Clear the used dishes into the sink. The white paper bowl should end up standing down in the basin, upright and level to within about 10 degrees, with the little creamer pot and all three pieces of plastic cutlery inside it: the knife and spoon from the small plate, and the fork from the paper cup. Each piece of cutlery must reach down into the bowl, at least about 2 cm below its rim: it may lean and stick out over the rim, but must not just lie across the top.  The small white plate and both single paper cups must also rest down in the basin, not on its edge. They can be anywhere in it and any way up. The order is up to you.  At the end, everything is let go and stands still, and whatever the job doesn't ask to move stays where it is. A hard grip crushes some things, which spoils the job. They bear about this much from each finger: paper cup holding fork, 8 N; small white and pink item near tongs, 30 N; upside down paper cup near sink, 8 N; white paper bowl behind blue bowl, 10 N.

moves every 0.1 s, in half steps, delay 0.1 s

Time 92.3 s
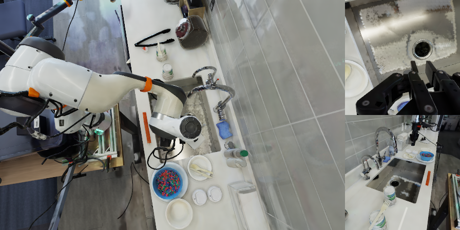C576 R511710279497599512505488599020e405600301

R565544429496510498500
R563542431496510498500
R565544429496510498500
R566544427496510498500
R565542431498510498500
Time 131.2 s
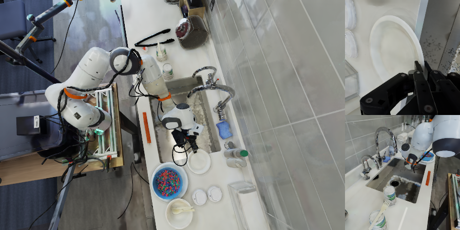C576 R535765255526570434473571565008e442656353

R467418519
R441412537
R416432555506498502493
R399454566506498504493
R399472564506498504493
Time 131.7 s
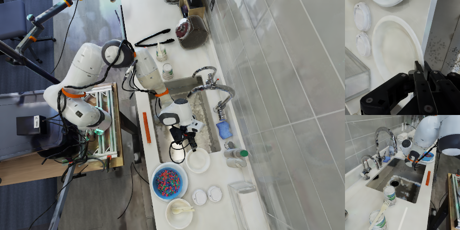C576 R529754259526568432475573564007e435651359

R401488564506500502493
R405500564506500500493
R413504563508500499493
R423516564508500497493
R433524567508500495493
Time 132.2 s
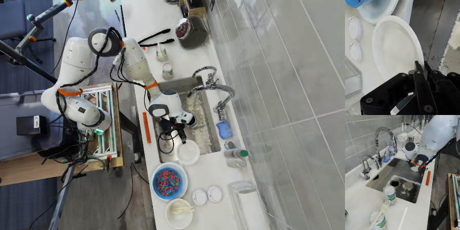C576 R514755271524569432472572563007e423647367

R441532567508502495493
R455546566506502496493
R469556563504502496493
R480558552
R503562540
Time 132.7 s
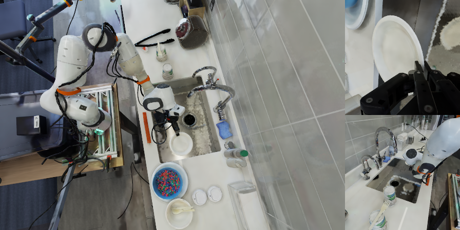C576 R506765284524571434473570566007e416649373

R525568534500504496493
R538566529
R556568520500504496493
R569570511502506496493
R575568504502506496493
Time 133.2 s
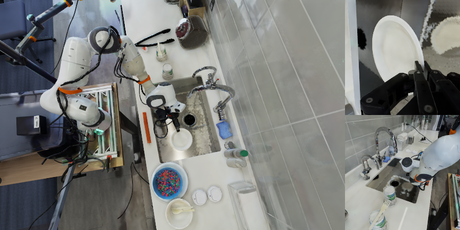C576 R510777291523571433474571566007e418659375

R582568498502508496493
R586568493502510496493
R586566493502510496493
R582572492502514496493
R573574490502514496493
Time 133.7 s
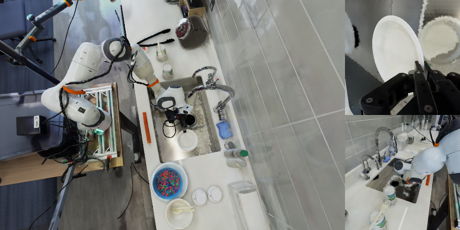C576 R522788290519570431479571567007e427672371

R565568491502514496493
R548566494502510498493
R534558497502506498493
R522552500
R516542503e520522478
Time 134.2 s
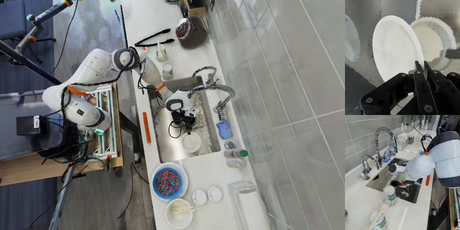C576 R529799289514570430483572568007e433682367

R512534503504502496493e521512480
R512526501
R514520501
R514520501504502498493
R514520501
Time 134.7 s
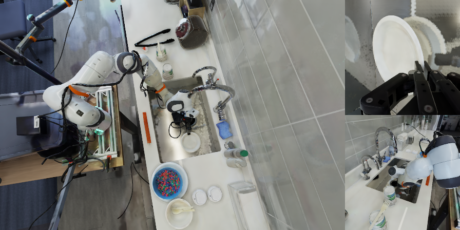C576 R529804289514570430485572568007e434686365

R512518501
R512512499
R510506499e515492487
R510502499e515488487
R510500501
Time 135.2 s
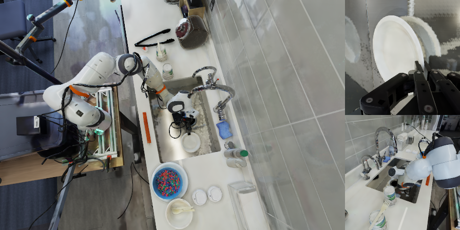C576 R530807289514569429485572568007e435687364

R510500503
R508498503
R504498506
R500498506
R498498506
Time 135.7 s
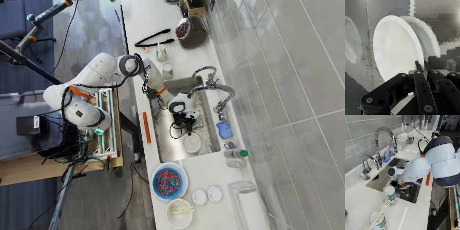C576 R531807288514570430486571568007e437687363

R498498504
hold
R496498496
R496498496
R496498496
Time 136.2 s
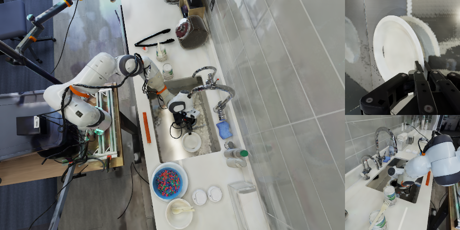C576 R531807289514571431486571569007e437686362

hold
hold
hold
hold
R500498502500500500514
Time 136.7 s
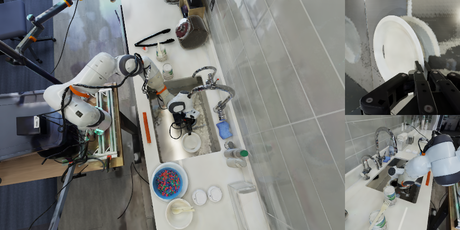C576 R531807289514571431486571569007e437686362

R500500500500500500514
R500500500500500500513
hold
hold
hold
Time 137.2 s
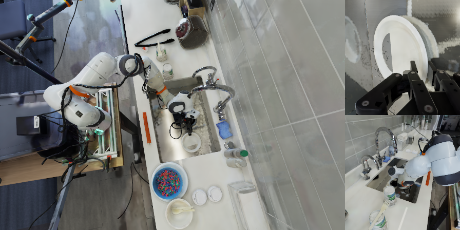C576 R531806289514571431486571569021e436684363

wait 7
R490468529
R482436558
R459402561504504498500
R434380551508510495500
R407374517511516493500
R393376488517520493500
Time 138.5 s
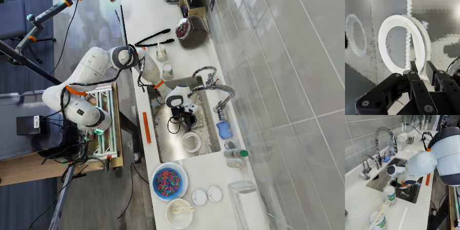C576 R526793298516571432488570570021e430673368

R391382462523522488500e458338495
R394386448527522488500
R401388436529524486500
R406390433533524485500
R416392428535526483500
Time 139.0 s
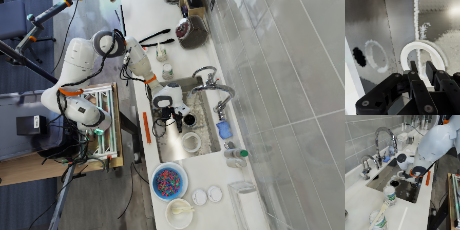C576 R509773287514577438504562578021e423648367

R424396426537526481500
R435400419538528479500
R445402414540528479500
R459406407544528476500
R468406404546530474500
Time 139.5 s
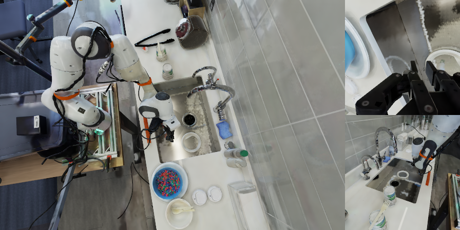C576 R496755269514585450524547585021e421624350

R480410399546530472500
R490412396546530470500
R501422406544528470500
R509430413540524473500
R514438421536522475500
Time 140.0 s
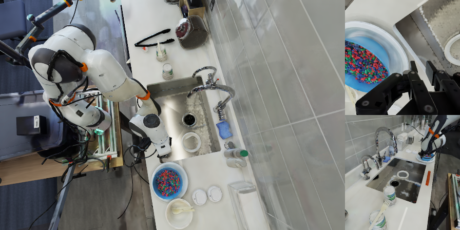C576 R491742249518593467546522586021e416607322

R520442418532522477500
R525442414530522478500
R529444409530522478500
R533446405530522478500
R534448401528522480500
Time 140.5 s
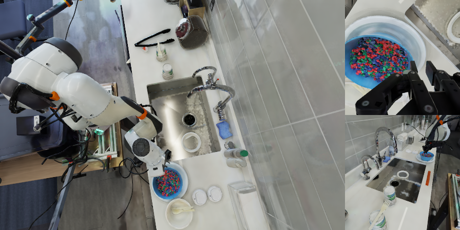C576 R491735235527594481560500580021e409601304

R534452401527520480500
R534460399527520480500
R534468397527520482500
R534478391525522484500
R531490385523522484500
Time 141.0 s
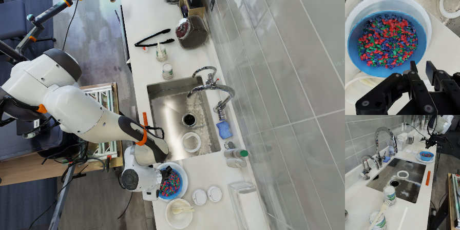C576 R494727219537593494569477569021e410602296

R531502383521522486500
R531510383521520486500
R527520382521520486500
R523528382521520486500
R517534382521520486500
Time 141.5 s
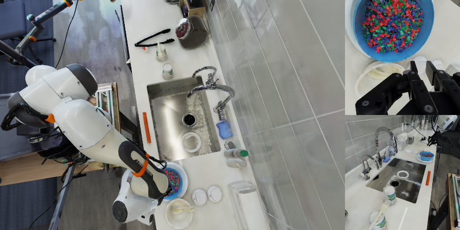C576 R495727201547588502574460553021e419608289

R509544385521520486500
R503550387521518486500
R500554392519518486500e553576414
R494558396519518486500e543576410
R488560403519518484500
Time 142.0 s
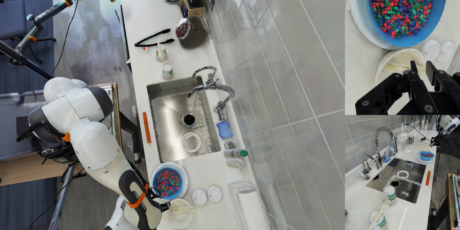C576 R491734185554584507577447536021e426616278

R487558411519516484500
R492548426515512487500
R495544436513510489500
R500538446511510489500
R502534452511508489500
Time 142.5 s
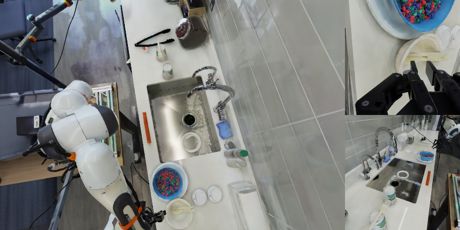C576 R486741175561579510575439523021e428624267

R501532456511508491500
R501528460509506491500
R503526462507506491500
R503524466508506493500
R503522466508506493500
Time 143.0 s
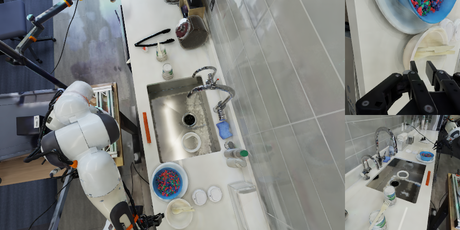C576 R484744171564576511574435517021e428628262

R503522468508506493500
R505520467508506493500
R508518471506506496500
R510514475506504496500
R512512479504502496500
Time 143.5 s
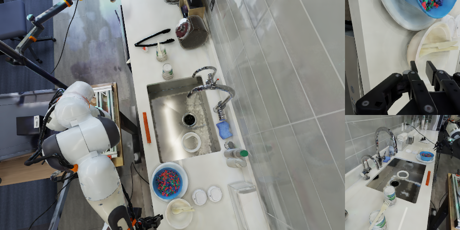C576 R483746169566574511573433514021e428630260

R513512481
R511512481
R508512479
R507512481
R505510486
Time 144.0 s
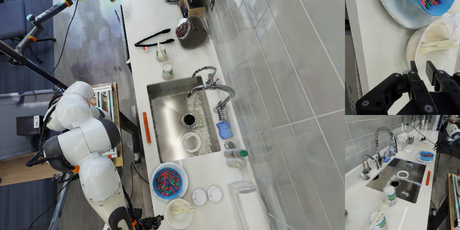C576 R484747168567573512572432513021e429631259

R503506492
hold
R502496502
R500494502
R498494504
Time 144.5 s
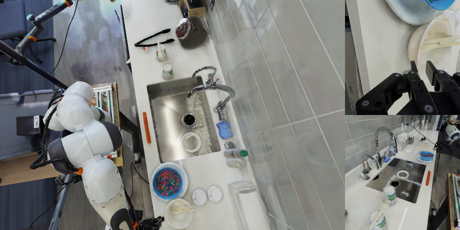C576 R484748166567573512572432513021e429634258

R498496504
R498496504
R498496504
R498496504
R498496504
R498496504
R513516507500500500507
R527532508500502500507
R535544509500502500505
R526544504
R522546498
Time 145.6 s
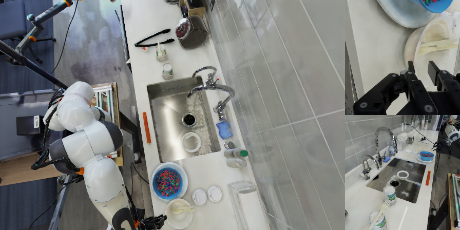C576 R488750169569571513571430511028e430634258

R521544490494500504500
R523542486494500504500
R523540484494500504500
R521538484494500504500
R519538484494502504500
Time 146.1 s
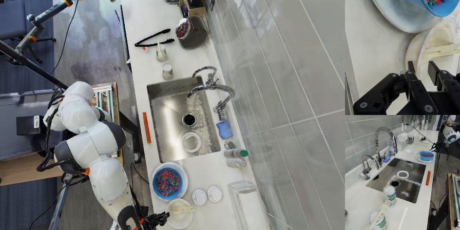C576 R492754170569571514571430511028e432637257

R517536485494502504500
R517536485494502504500
R515532485494502504500
R511528483494502504500
R507526483494502504500
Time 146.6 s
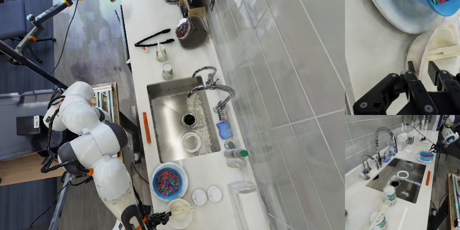C576 R494757170569571514571430511028e433639257

R505522484494502504500
R505522484494502504500
R505520484494502504500
R505518488496500504500
R504514494
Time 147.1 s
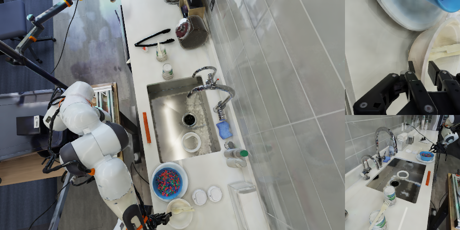C576 R494758169568573512572431512028e434640257

R502508496
hold
hold
R498496500
R498496500
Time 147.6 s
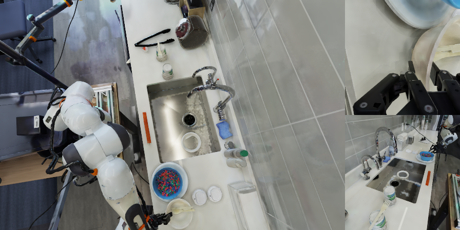C576 R495760168567573512572432512028e434642256

R498496500
R498496500
R498496500
R496496500
R496496500
R498496502
R498498502
R498498502
R498498502
R498498502500500500486
R498498504500500500486
R498498504500500500489
R498498504
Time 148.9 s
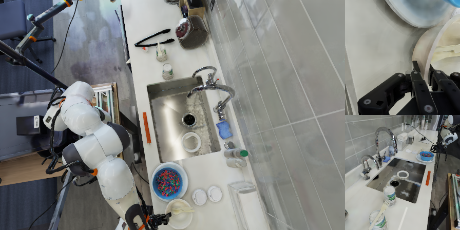C576 R494760168567573512572432512014e434642256

R498498504
R498498504
R498498504
R498498504
hold
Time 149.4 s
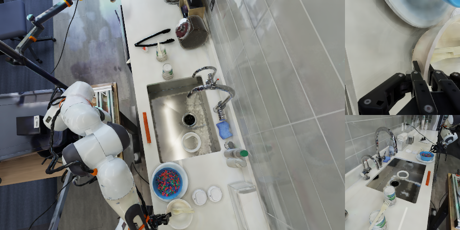C576 R494759168567573512572432512014e434642256

hold
hold
hold
R502480502
R502460502
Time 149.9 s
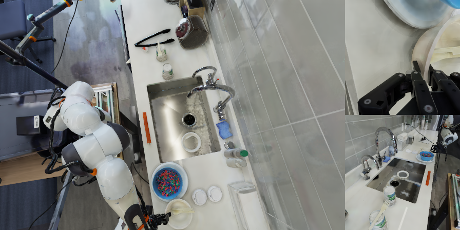C576 R494759168567573512572432512014e434640257

R502420502
R498386502
R496360504
R495350508
R493392515
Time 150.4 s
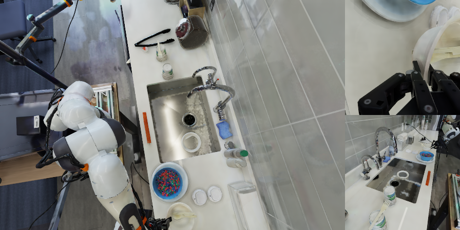C576 R495740166567573510572432514014e431633261

R493440517
R491484517506498502500
R491508515506498504500
R495512510504498504500
R497506508
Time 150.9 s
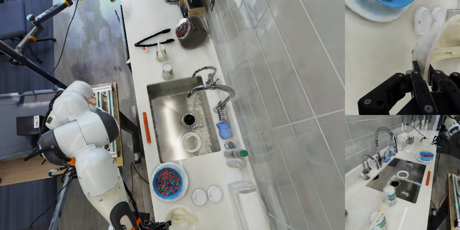C576 R495732168568573510572431512014e428626264

R500502504
hold
hold
R500502496
R500502494
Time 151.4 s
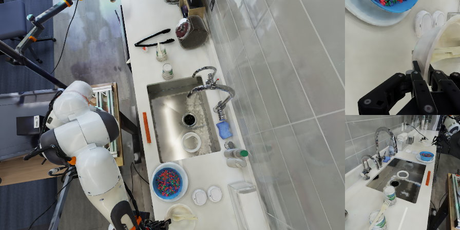C576 R494732169567573511572432512014e428626264

R502502494
R502502496
R502504496
R504504496
R504502496
R502502496
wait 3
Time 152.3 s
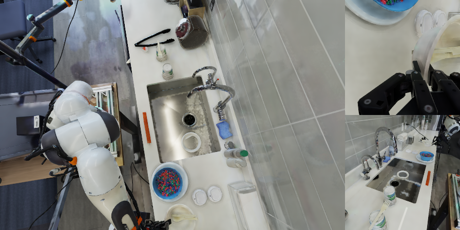C576 R494732169567574511573432512014e428626264

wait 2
R501472512502490500500
R502446522502482500500
R504426554500472498500
R506414582500466498500
R508424604500464496500
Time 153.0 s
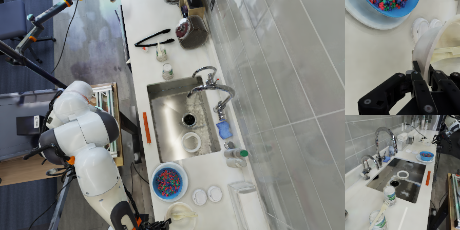C576 R495726173564574520571433520014e427625265

R507438614498464496500
R503456612498468496500
R499472614498468496500
R497480617498468494500
R495484613498468494500
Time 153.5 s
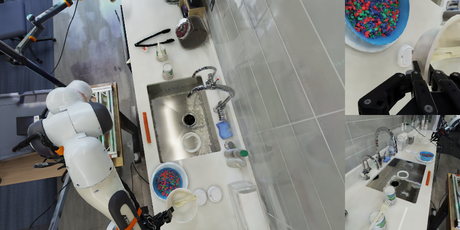C576 R498719190558575533566433534014e424618271

R495488615498468494500
R495492617500468494500
R497494615499468492500
R497500617499468492500
R499504616499466492500
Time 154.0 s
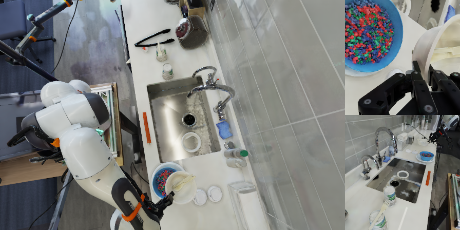C576 R498720207550574544559433546014e423614276

R499506612499468492500
R499510612497468492500
R497514613497466492500
R497516611497468492500
R496520609500468494500
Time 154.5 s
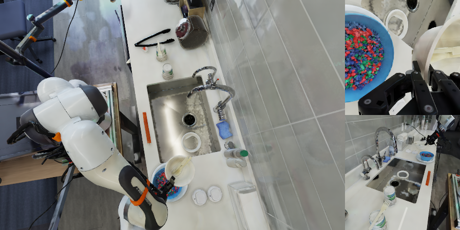C576 R499724225541574553549433556014e423613280

R496524609500466494500
R496524603497468492500
R494528603497466492500
R494530601497466492500
R494532597497468492500
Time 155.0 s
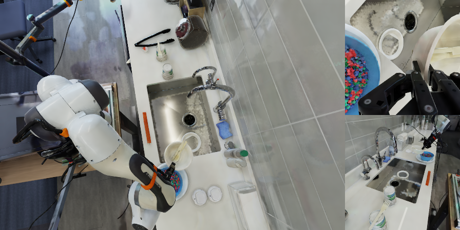C576 R499731242530573561537432563014e424613283

R495538595498468494500
R495544593498468494500
R495548587496468494500
R494556583496468494500
R494562583496466494500e517510511
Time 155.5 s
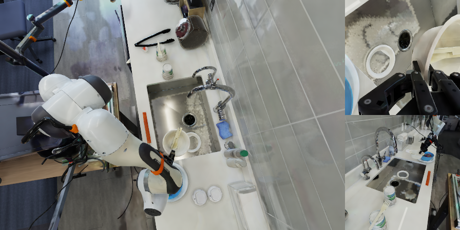C576 R499737258519572567524431568014e427614286

R496562577494468494500
R496566577494468494500
R496566575495468492500
R493564569495468492500
R493568569495466492500
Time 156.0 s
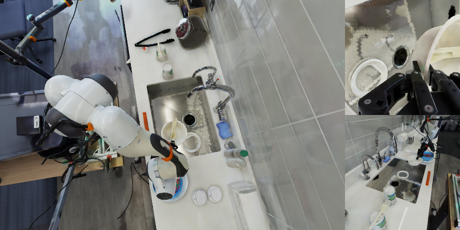C576 R498748272506571570511430571014e433618288

R496572571494466494500
R499570566494468494500
R501574566494466494500
R501576564495464492500
R503574560495466492500
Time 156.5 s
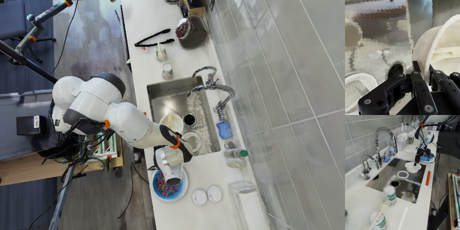C576 R496760285493571570497430572014e439623291

R503580558495466492500
R502582556495466492500
R502580554495466492500
R502584552495464492500
R504588550497464492500
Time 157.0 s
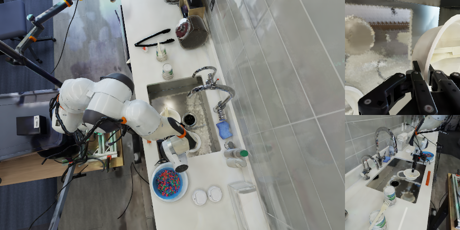C576 R495773296481572567484430570014e446632294

R504586546497466492500
R505592540498466494500
R504592532497466492500
R508588525497468492500
R510570519497474492500
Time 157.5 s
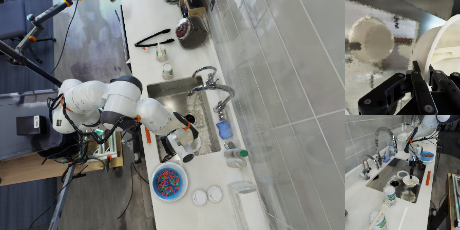C576 R493788304468571562471430565014e453643297

R511560513497482492500
R513550507499488492500
R512544503499492492500
R510532503499494492500
R510528503499494492500
